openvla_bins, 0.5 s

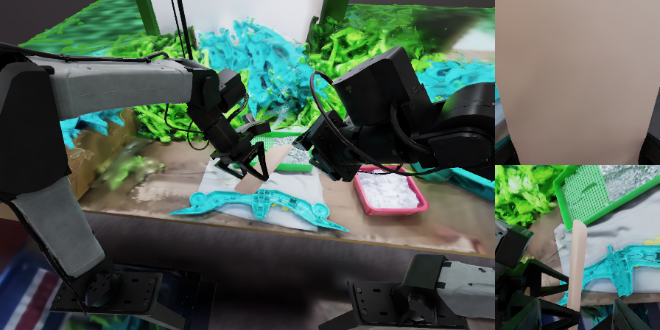R 113 -28 436, -38 1 92, 69 67 28, 48. L 11 22 511, 58 75 33, 54 -4 -84, 78. Camera 553, -1 -64 -76

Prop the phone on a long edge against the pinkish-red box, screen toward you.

125 129 128 128 127 130 125 135 125 127 126 128 123 172
